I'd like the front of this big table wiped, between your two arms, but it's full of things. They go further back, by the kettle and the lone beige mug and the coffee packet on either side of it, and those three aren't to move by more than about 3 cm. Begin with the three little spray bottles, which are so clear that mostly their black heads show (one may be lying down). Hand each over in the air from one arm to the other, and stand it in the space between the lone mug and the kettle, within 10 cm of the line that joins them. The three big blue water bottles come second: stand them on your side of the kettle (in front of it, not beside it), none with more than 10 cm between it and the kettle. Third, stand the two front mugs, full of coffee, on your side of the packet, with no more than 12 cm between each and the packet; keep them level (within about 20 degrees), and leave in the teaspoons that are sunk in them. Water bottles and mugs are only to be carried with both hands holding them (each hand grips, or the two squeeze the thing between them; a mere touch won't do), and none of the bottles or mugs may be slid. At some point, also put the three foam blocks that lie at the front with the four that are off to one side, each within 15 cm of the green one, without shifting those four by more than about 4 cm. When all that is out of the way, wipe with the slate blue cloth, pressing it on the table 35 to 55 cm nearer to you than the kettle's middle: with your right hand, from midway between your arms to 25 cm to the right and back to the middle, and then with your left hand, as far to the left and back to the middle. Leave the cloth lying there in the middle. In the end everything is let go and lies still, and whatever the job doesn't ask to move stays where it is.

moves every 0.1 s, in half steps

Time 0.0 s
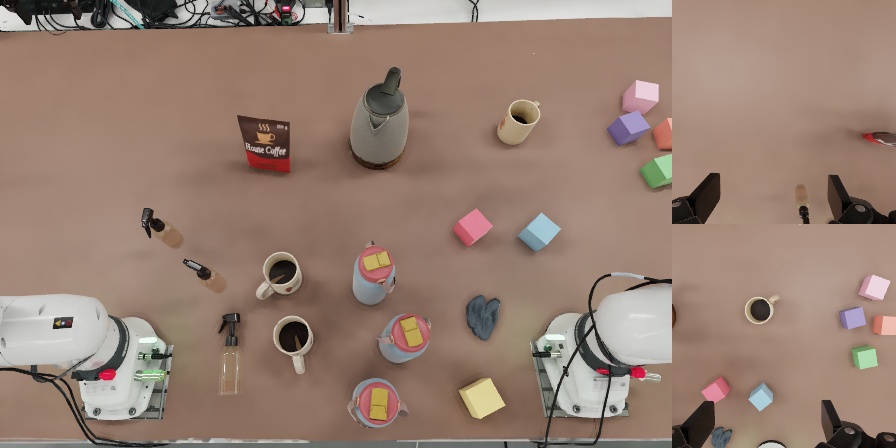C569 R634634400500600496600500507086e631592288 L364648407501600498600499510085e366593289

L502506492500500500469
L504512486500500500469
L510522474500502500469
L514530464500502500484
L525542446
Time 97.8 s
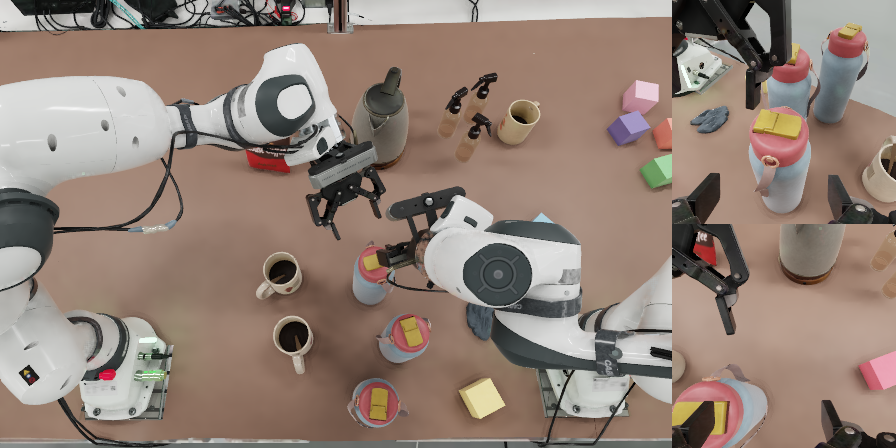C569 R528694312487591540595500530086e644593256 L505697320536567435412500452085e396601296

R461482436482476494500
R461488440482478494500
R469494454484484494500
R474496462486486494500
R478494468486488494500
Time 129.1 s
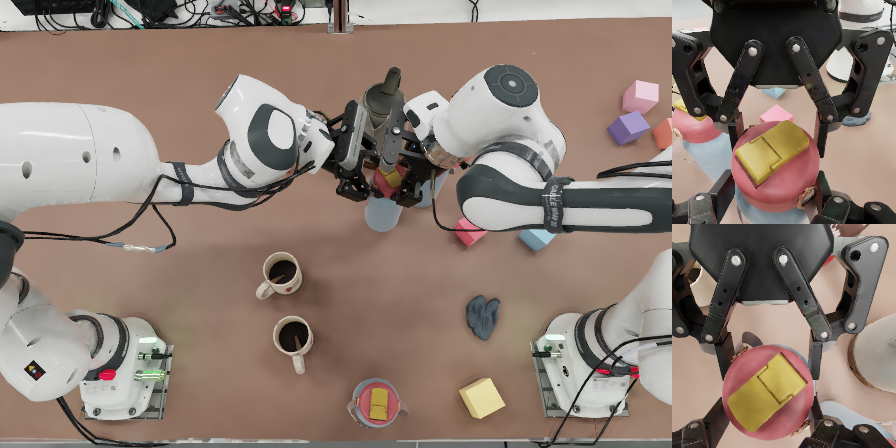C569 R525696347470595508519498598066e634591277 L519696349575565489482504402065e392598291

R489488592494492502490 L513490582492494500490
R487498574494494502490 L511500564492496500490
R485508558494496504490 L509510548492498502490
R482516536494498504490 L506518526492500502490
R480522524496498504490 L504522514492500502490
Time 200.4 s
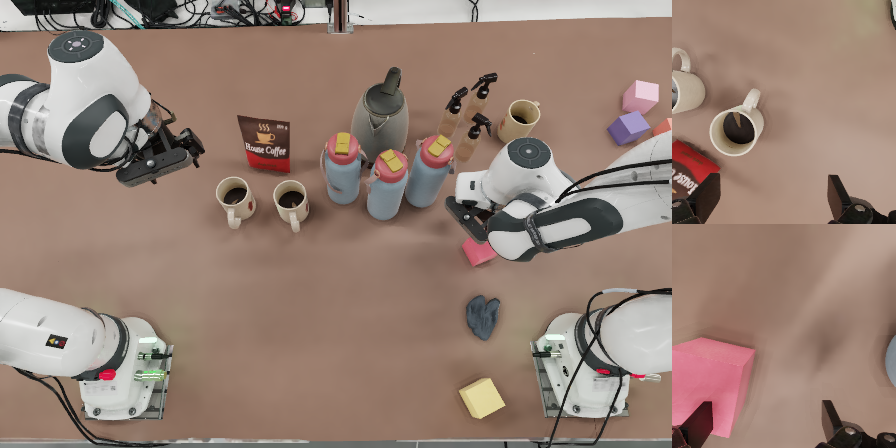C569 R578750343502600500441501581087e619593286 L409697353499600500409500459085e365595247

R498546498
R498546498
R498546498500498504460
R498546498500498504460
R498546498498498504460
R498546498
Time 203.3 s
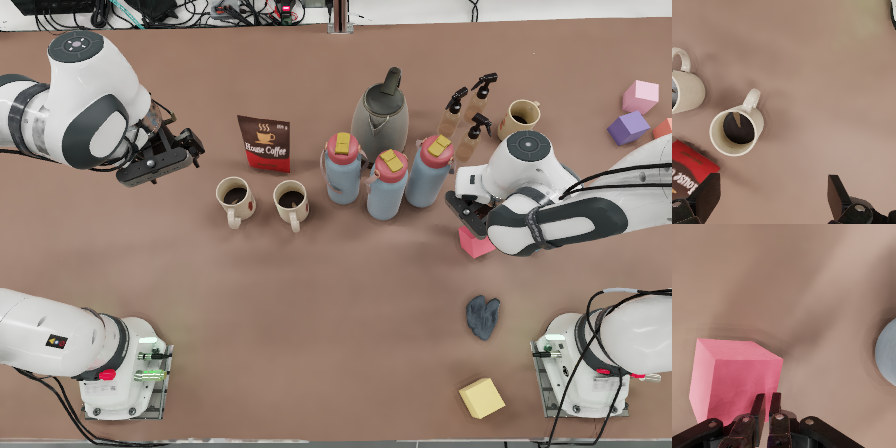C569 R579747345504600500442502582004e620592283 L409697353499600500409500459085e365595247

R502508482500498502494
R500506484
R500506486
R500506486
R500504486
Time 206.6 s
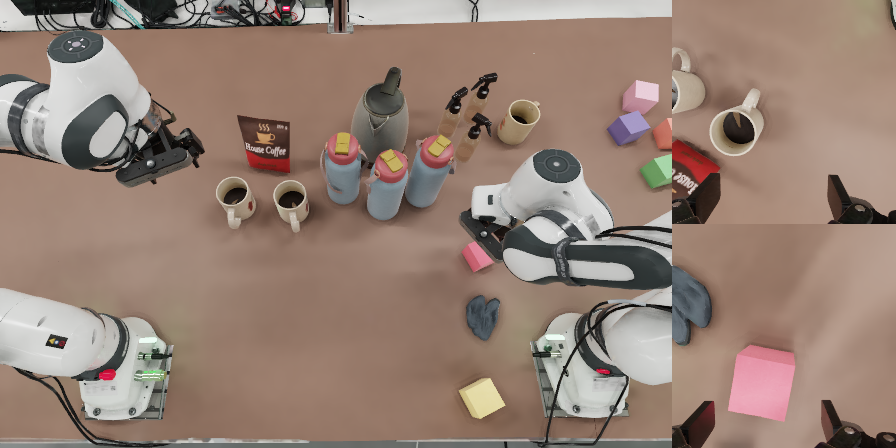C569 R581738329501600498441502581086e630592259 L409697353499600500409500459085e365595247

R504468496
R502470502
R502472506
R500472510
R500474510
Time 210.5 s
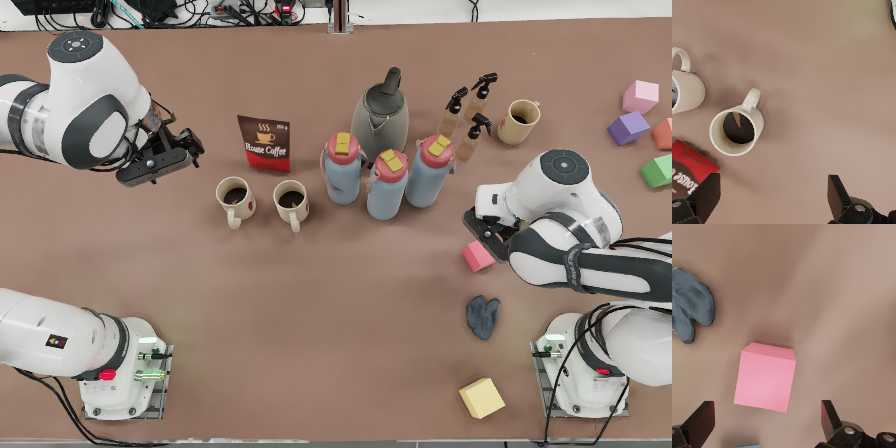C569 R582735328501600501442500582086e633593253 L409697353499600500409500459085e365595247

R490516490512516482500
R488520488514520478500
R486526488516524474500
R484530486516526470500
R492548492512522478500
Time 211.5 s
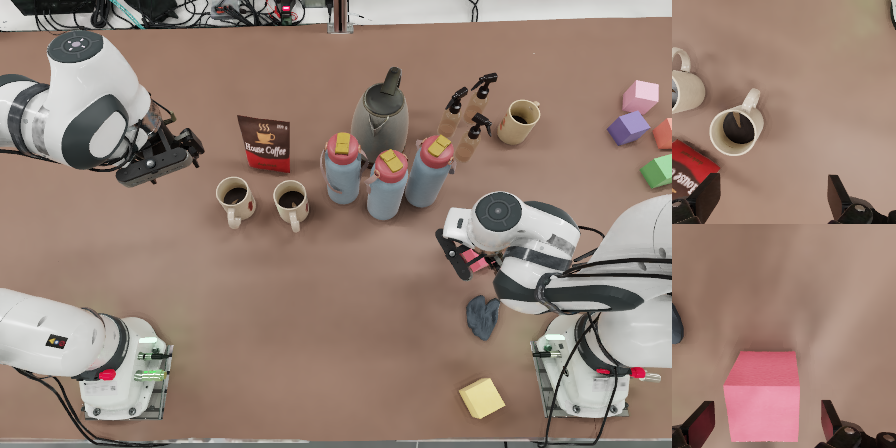C569 R581748327523597512457500590086e616592267 L409697353499600500409500459085e365595247

R504534498
R502528498
R502524498
R504522496
R502518494
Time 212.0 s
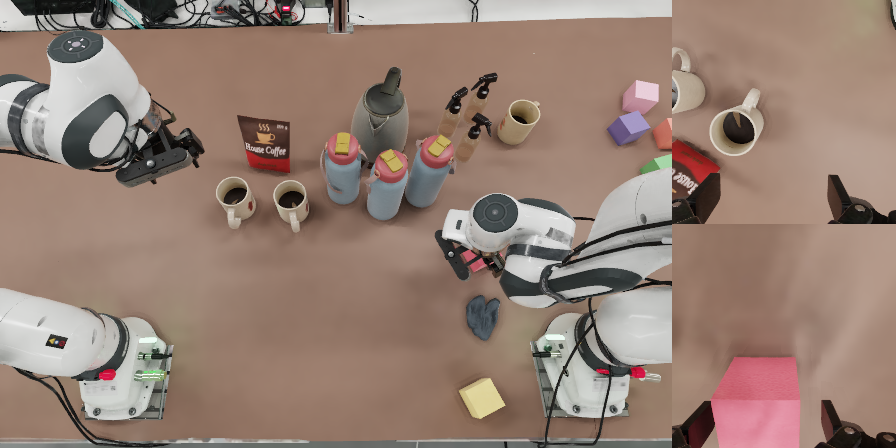C569 R582753327523597511457500590086e614592276 L409697353499600500409500459085e365595247

R502518494
R502518496
R502514494
R500510494
R500506492
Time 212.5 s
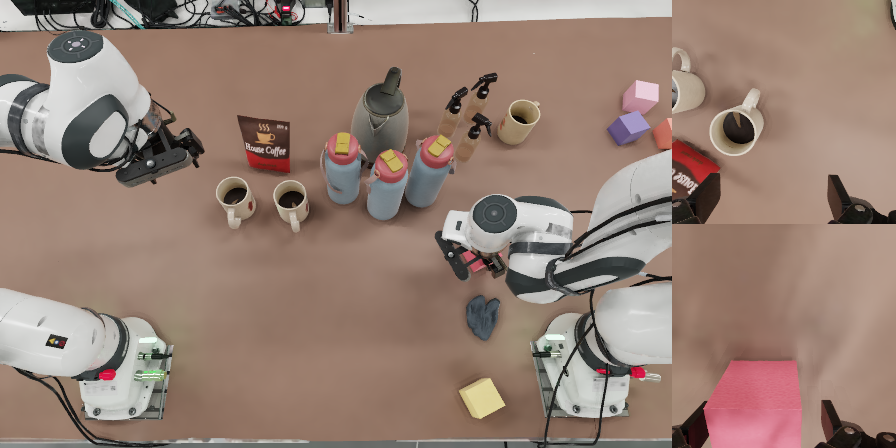C569 R582755328523597510457501590086e615593282 L409697353499600500409500459085e365595247

R500502494
R502500494
R502500494
R502500494502502500460
R504500496502500500460
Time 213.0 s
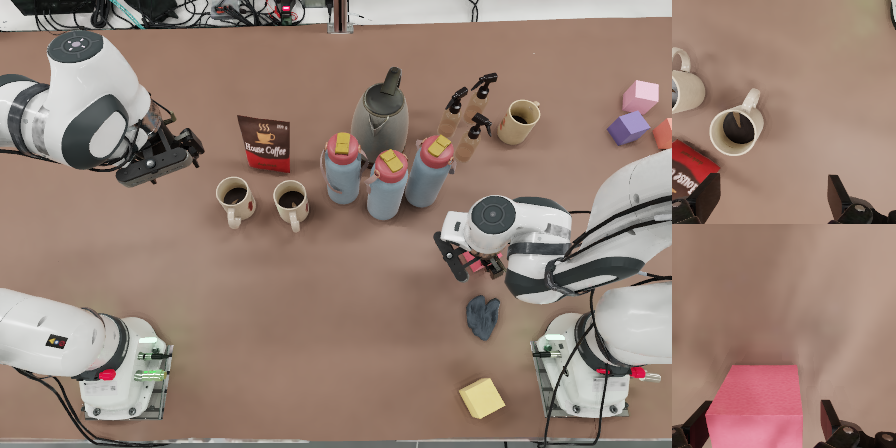C569 R581755327523597510458500591077e615593282 L409697353499600500409500459085e365595247

R506500498502500500460
R508500500502500500460
R508500500502500500460
R508500500502500498460
R508500500502500498460
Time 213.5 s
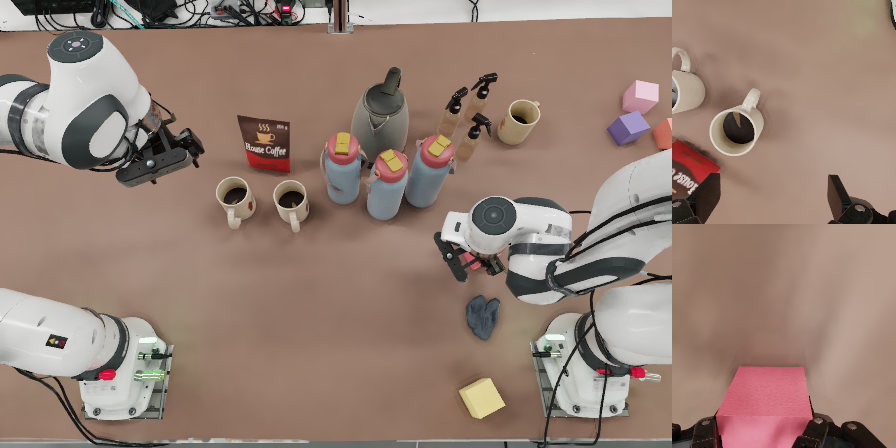C569 R581755327523597511458500591054e614593282 L409697353499600500409500459085e365595247

R506498500
R506498500
R506498500
R504498500
R504498500
R504498502
R504498502
R504498502
R504498502
R502498502
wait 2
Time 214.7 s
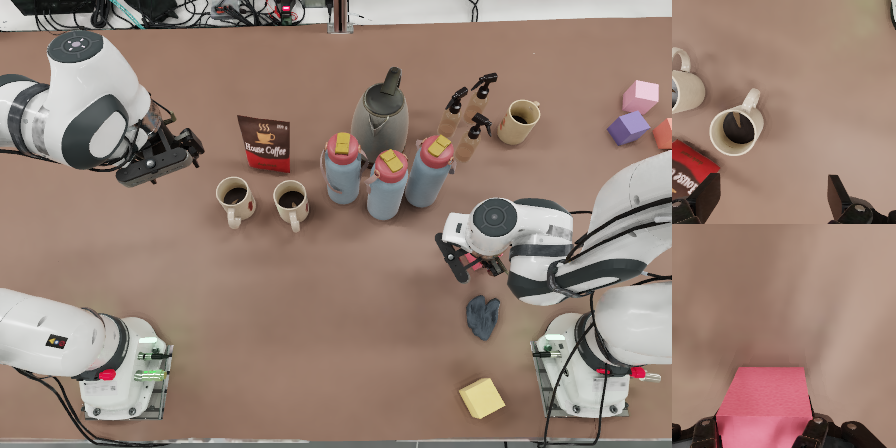C569 R582755327523597511458500591054e614593282 L409697353499600500409500459085e365595247

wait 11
R496492504
R496486504
R492466508
R488450512
R486422522
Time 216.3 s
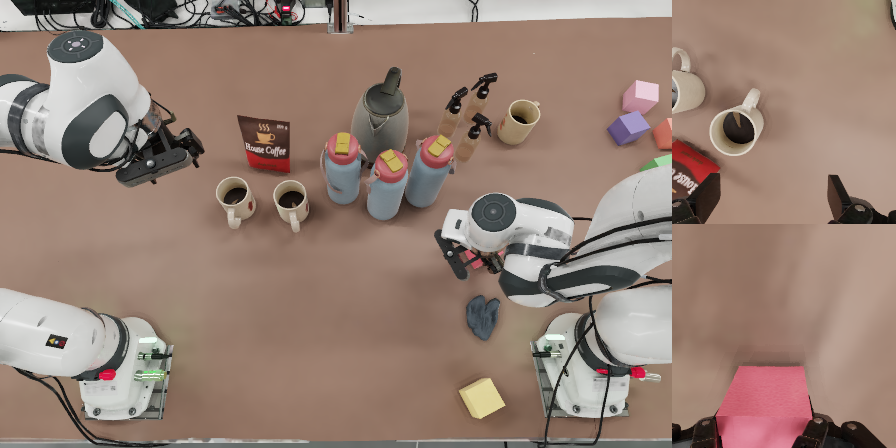C569 R582752327524597510459501591054e615592275 L409697353499600500409500459085e365595247

R484402530
R494388546502502502490
R505386560500508504490
R521392570496512504490
R533402574494516506490
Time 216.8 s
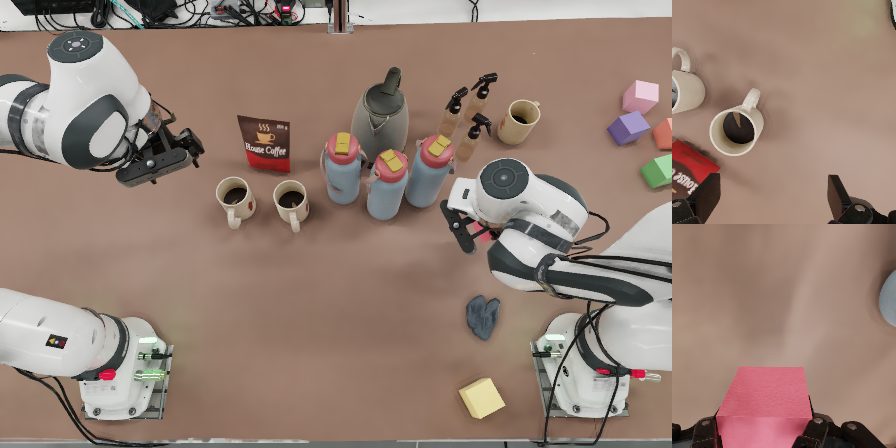C569 R584732339526595514463497593054e621593256 L409697353499600500409500459085e365595247

R541414572490518506490
R547422571490520508490
R553436565490518508490
R557448561490518506490
R553460551490514506490
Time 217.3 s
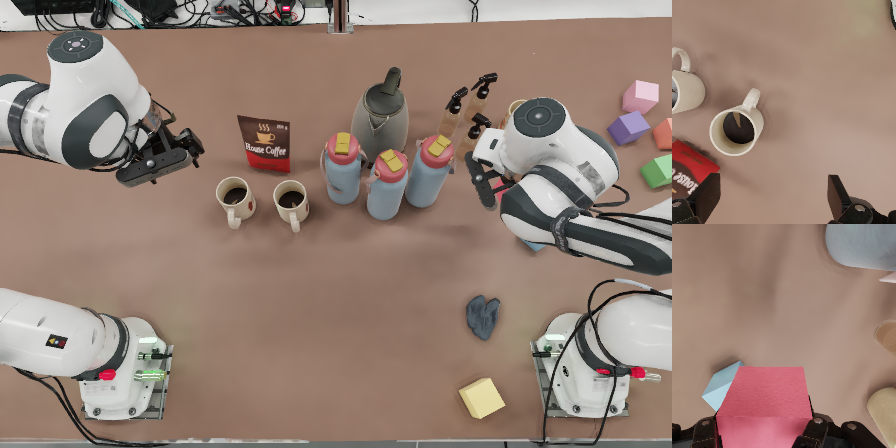C569 R594717352526596511475496597054e623593252 L409697353499600500409500459085e365595247

R559470547490514504490
R570476545490514504490
R572480543492514504490
R580488541492514502490
R586494537492514502490
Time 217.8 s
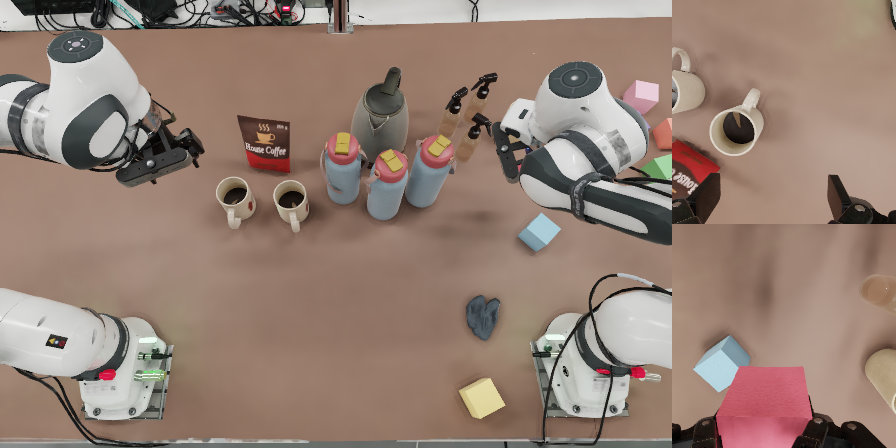C569 R606712360526596507486496599054e623593254 L409697353499600500409500459085e365595247

R584500533492512502490
R588506531492512502490
R590510531492514504490
R584512529490512504490
R588514531490512504490
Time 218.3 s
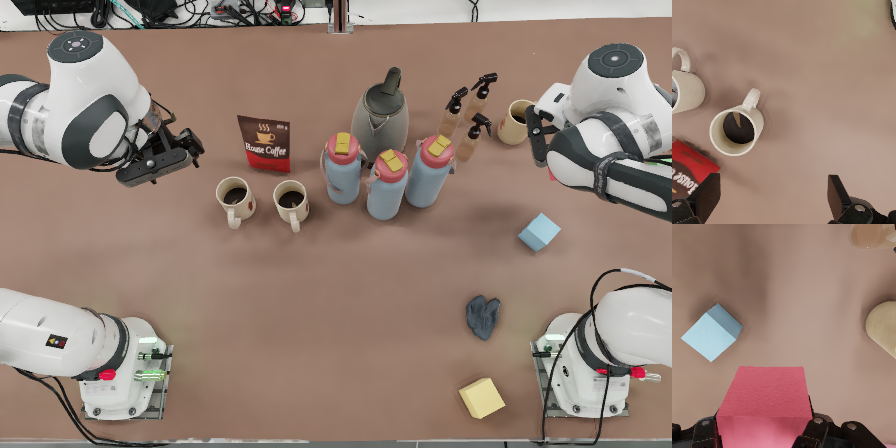C569 R622710365527596505497496600054e623593255 L409697353499600500409500459085e365595247

R590518533490512504490
R584520531490512504490
R588524531490512506490
R590526533490512506490
R588528533490510506490
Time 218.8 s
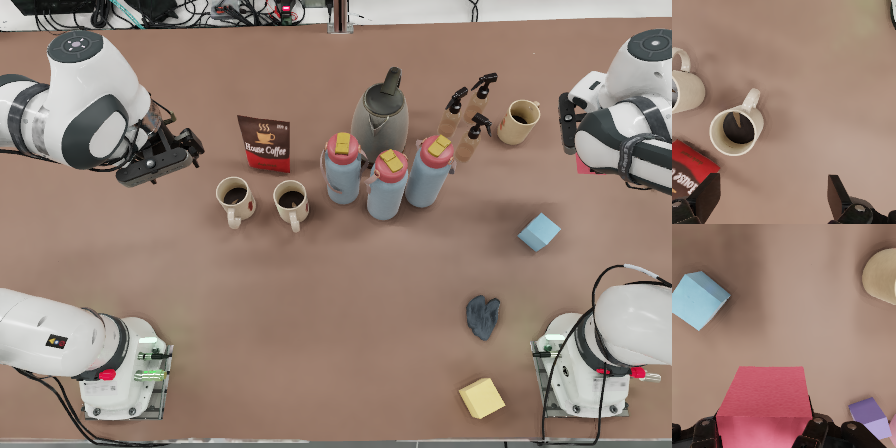C569 R638709368528596502507496600054e624592258 L409697353499600500409500459085e365595247

R592528533492512506490
R594530533492512506490
R590530529492510506490
R594530529492510506490
R598530527492510506490
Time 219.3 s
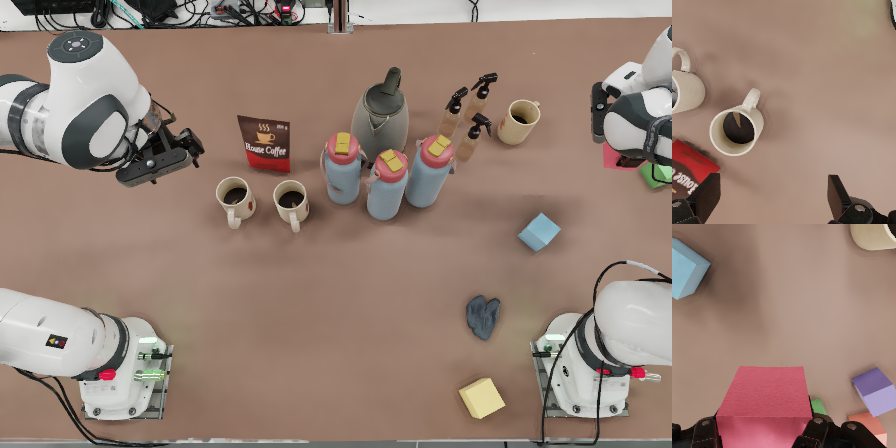C569 R654709371527596499517496598054e626591264 L409697353499600500409500459085e365595247

R594530527492510506490
R598534525492510506490
R602538525492510506490
R598540525492508506490
R602544525492508506490
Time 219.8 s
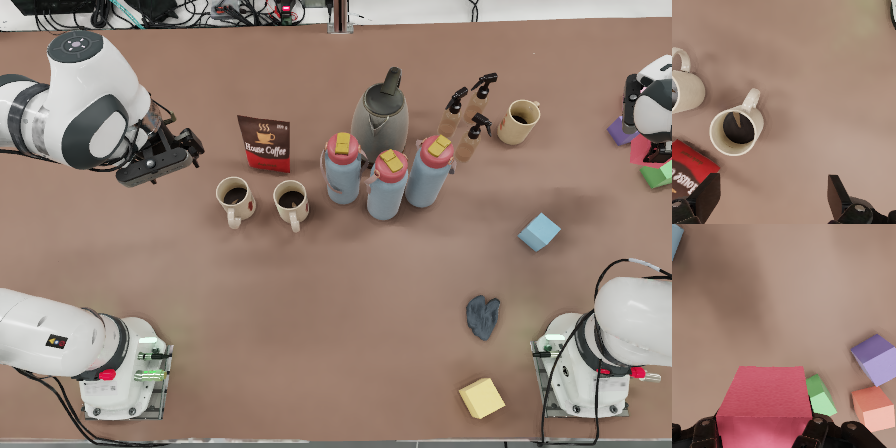C569 R670709373526596496525497597054e629591270 L409697353499600500409500459085e365595247

R604546525494508504490
R600548523494508504490
R604552523492508504490
R606556523492508504490
R602556523492506504490
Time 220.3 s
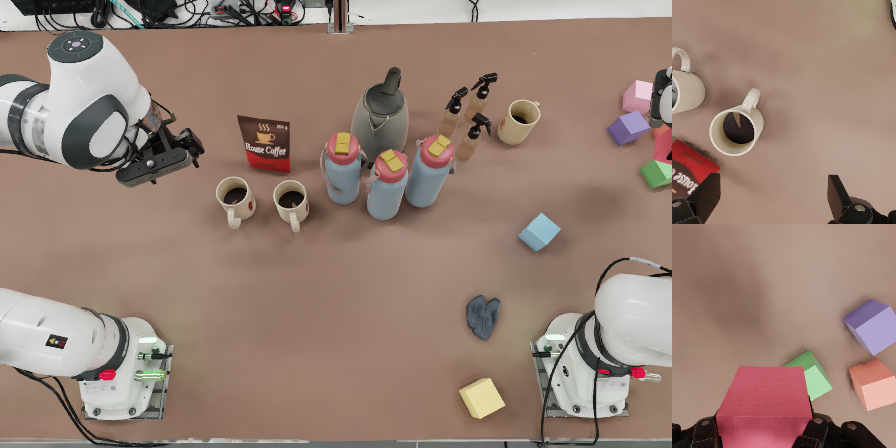C569 R685711375526596495533496594054e633591279 L409697353499600500409500459085e365595247

R606560521492506504490
R608564521492506504490
R604564519494506504490
R606568519494506504490
R610570517494506504490
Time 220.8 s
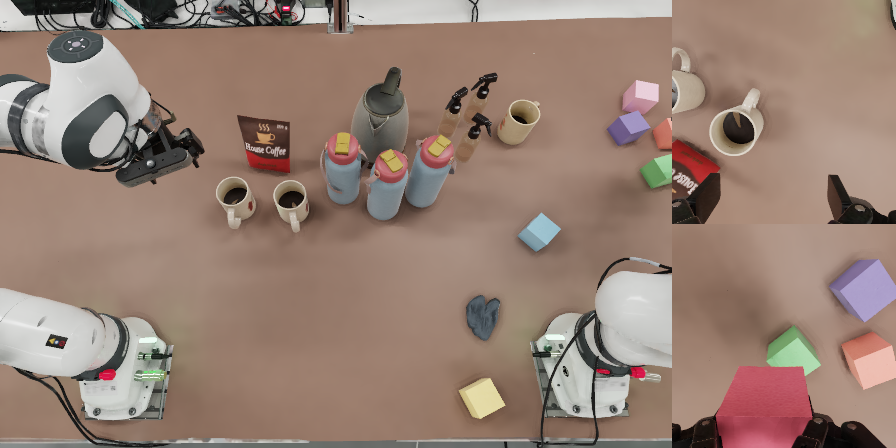C569 R701716378525597493538496592054e639593288 L409697353499600500409500459085e365595247

R604570515492506504490
R606572515492506504490
R606576517494506504490
R600576517494506506490
R602580515494506506490
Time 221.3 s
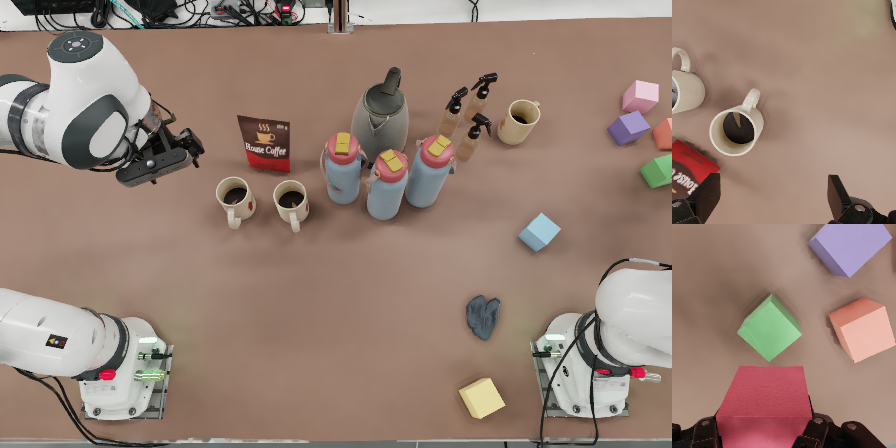C569 R717721380526596491543497590054e646596298 L409697353499600500409500459085e365595247

R604582515494506506490
R594580515496506508490
R588592513496506508490
R582604513496506508490
R566614509496504508490
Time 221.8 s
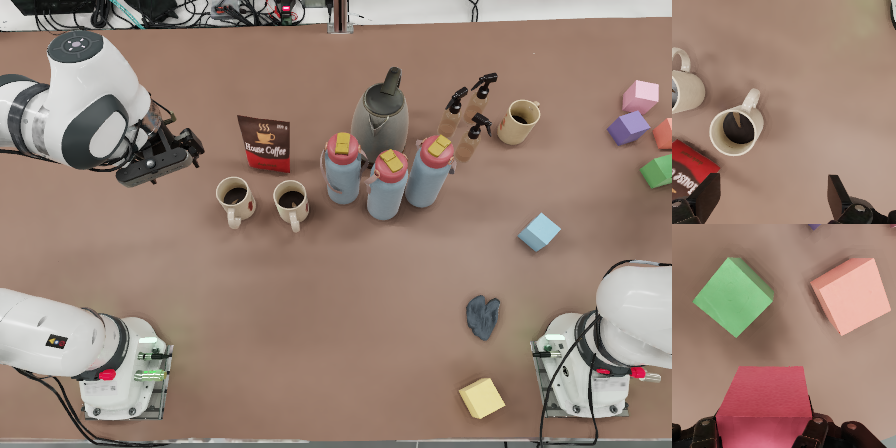C569 R731728382526596489547497588054e653602308 L409697353499600500409500459085e365595247

R552620507496504508490
R536622502498502510490
R528618500498502508490
R522598496498502508490
R518590494498502508490
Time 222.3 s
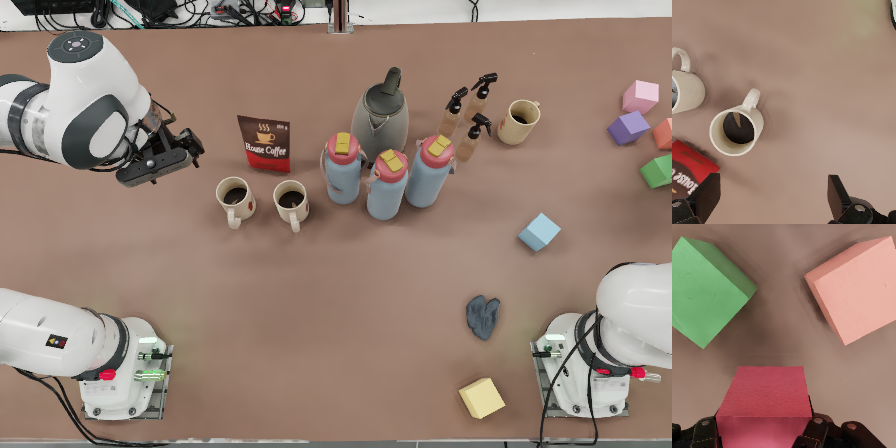C569 R735741384525596489547498588054e658608315 L409697353499600500409500459085e365595247

R516582492498502508490
R516576492498502506490
R514574490498502506490
R514572490498502506490
R516572488498504506490
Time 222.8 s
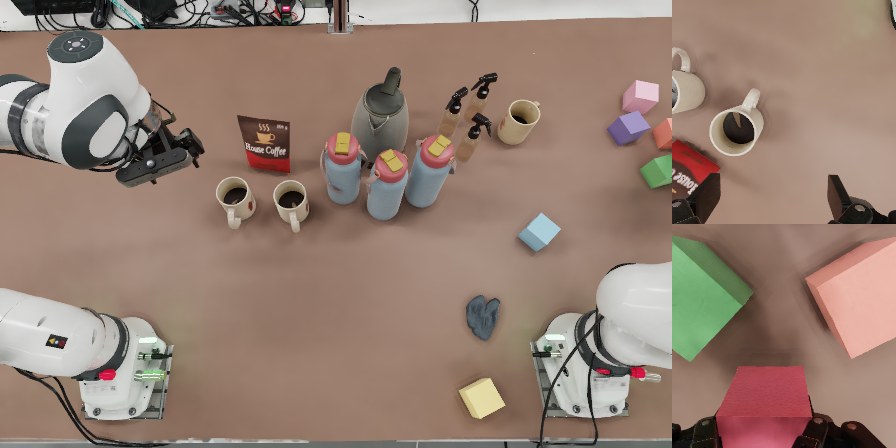C569 R735746384525596489547498588054e660611318 L409697353499600500409500459085e365595247

R516570488496504506490
R516570488496504506490
R516572488498504506490
R516568488498504506490
R514562486498504506490
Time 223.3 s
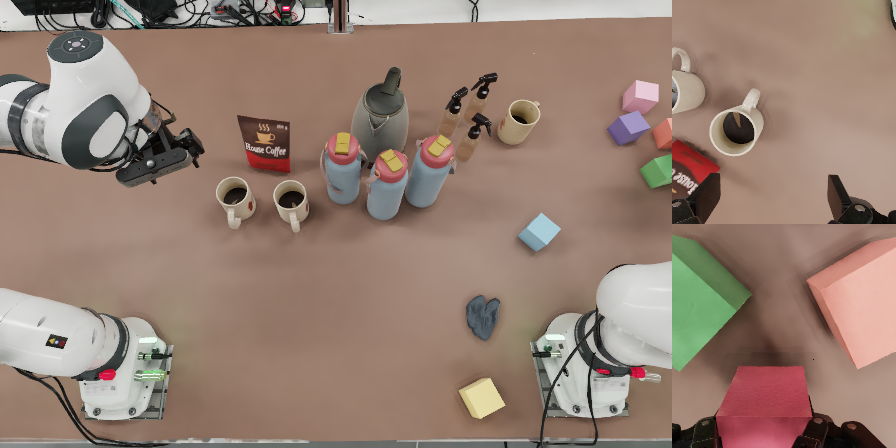C569 R735749384524596489546498589054e661612319 L409697353499600500409500459085e365595247

R514556486498504506490
R514552486498504506490
R514550486498504506490
R514550486498504506490
R512548488
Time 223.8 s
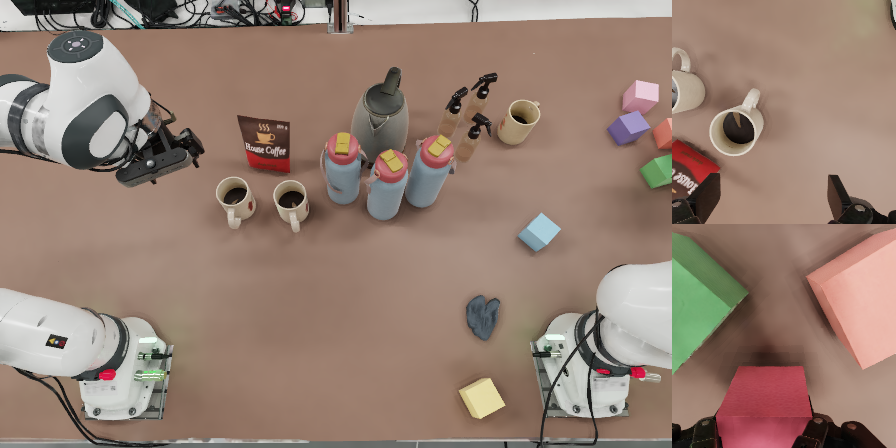C569 R736752384523597489548499588054e662614320 L409697353499600500409500459085e365595247

R510540490
R504526494
R500512498
R500508498
R498508498
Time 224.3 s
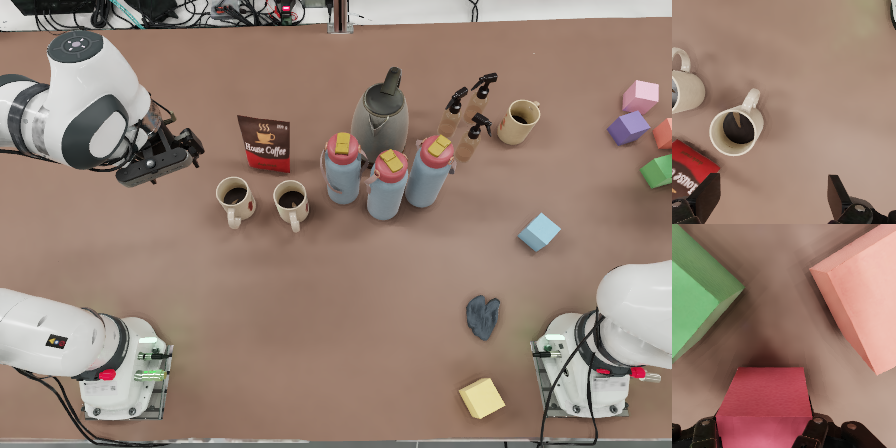C569 R737755383522597488548500588054e663616322 L409697353499600500409500459085e365595247

R498508498
R498508496
R498508496
R496504498500500500532
R496500500500502502532
R494500500500502502532
R496498500500500500524
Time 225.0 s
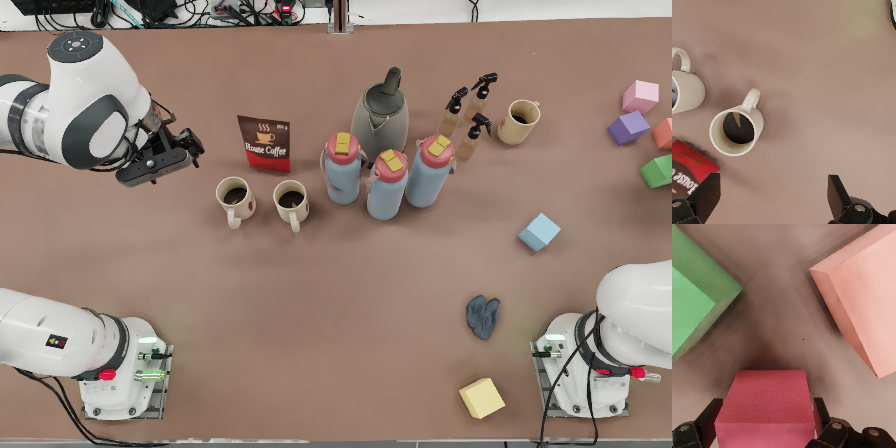C569 R737756383521597488549500587080e663616322 L409697353499600500409500459085e365595247

R496494500500500500512
R496488502
R496480502
R494472504
R488452504
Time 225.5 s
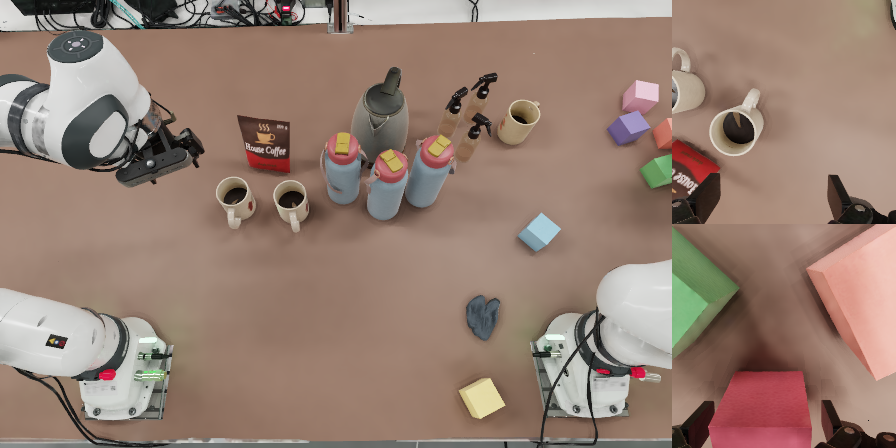C569 R738756384522597488549500587086e663617323 L409697353499600500409500459085e365595247

R482436504
R470406502
R460380502
R434380491
R412392479498504502500
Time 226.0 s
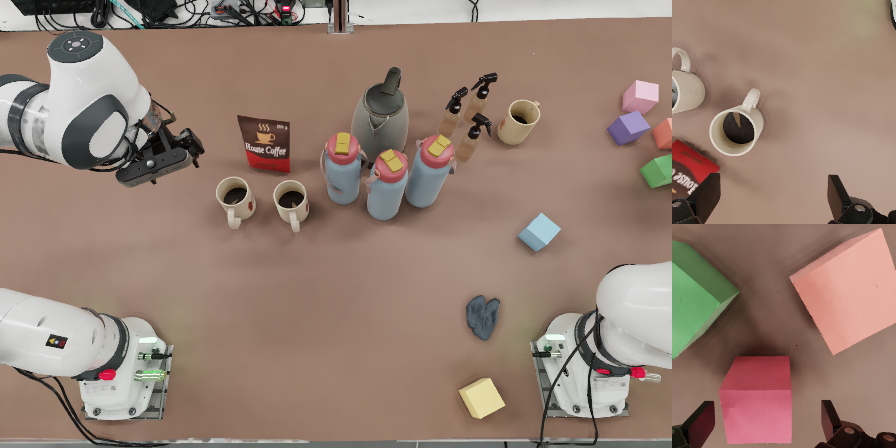C569 R736744387523597489548499588086e660612319 L409697353499600500409500459085e365595247

R408420467
R394444455498508500500
R389458445498510498500
R391464443496510498500
R391462439496508496500
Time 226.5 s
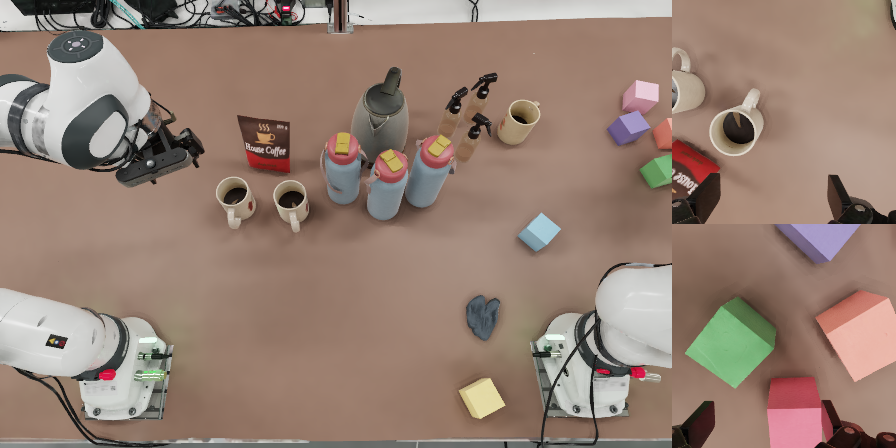C569 R720738385520597488552500586086e652604312 L409697353499600500409500459085e365595247

R393460439496508494500
R401458439496506492500
R397460439496506492500
R395460439496508492500
R401462441496508492500
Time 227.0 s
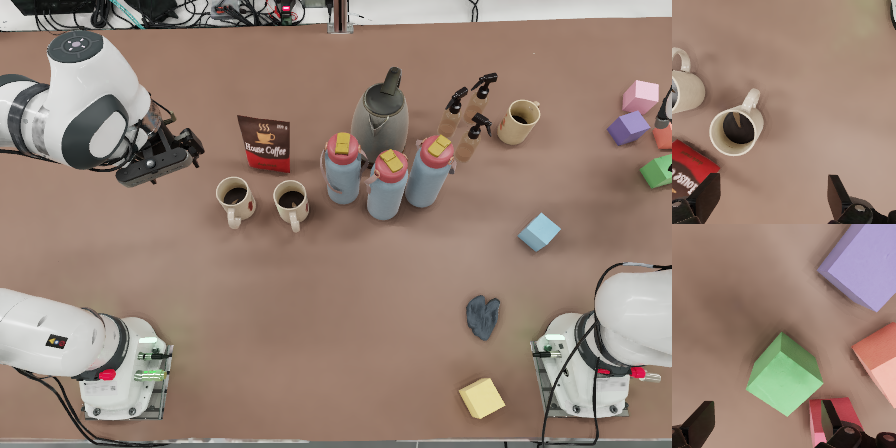C569 R703735380520597486556500583086e645599305 L409697353499600500409500459085e365595247

R401464441496506490500
R401466441496506490500
R405468443496506490500
R405468443496506490500
R405468443496506490500
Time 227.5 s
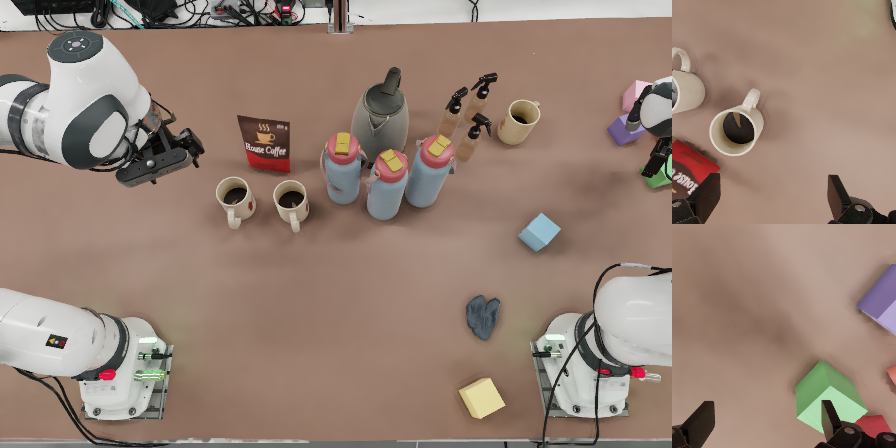C569 R686734376520596483559502581086e640596299 L409697353499600500409500459085e365595247

R411470445496506490500
R411472445498506488500
R409474445498508488500
R415474445498508488500
R415476443498506490500
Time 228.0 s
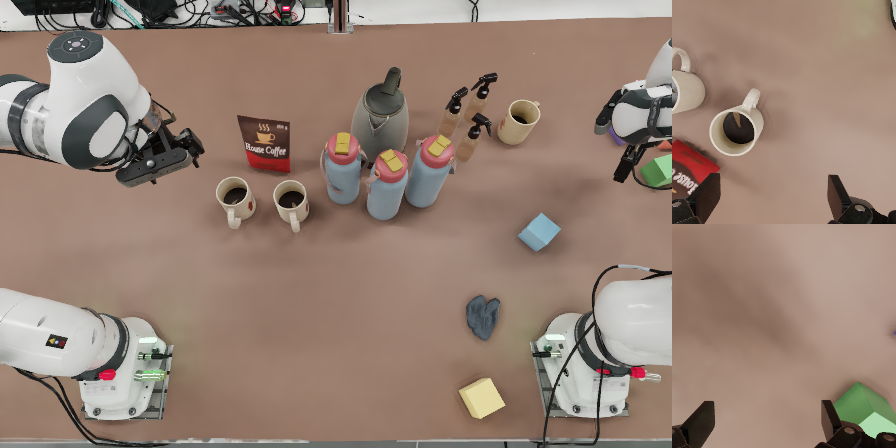C569 R669733372521596480563502578086e635594294 L409697353499600500409500459085e365595247

R413476441498506490500
R419478441500508490500
R415480439500508492500
R411482435500510492500
R415482435500510494500
